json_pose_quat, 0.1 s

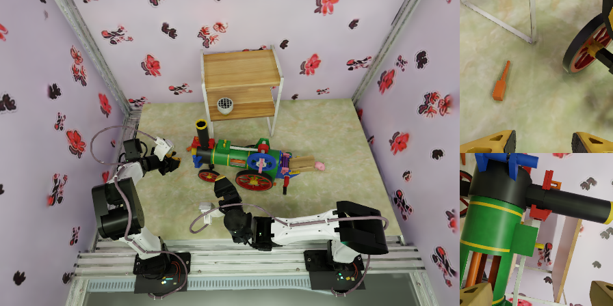R 209 75 232, 95 29 -9, 2 23 97, 60. L 387 275 105, 54 -66 -52, -76 -64 3, 37. Camera -129 44 961, 53 1 -85, -1 -100 -2
{"right": {"position": [0.209, 0.075, 0.232], "rotation": [0.459, 0.372, 0.637, 0.495], "gripper": 0.060}, "left": {"position": [0.387, 0.275, 0.105], "rotation": [0.217, 0.794, -0.361, 0.438], "gripper": 0.037}}

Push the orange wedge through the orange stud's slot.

{"right": {"rotation": [0.459, 0.372, 0.636, 0.496], "gripper": 0.061}, "left": {"position": [0.418, 0.284, 0.090], "rotation": [0.219, 0.768, -0.392, 0.456], "gripper": 0.036}}
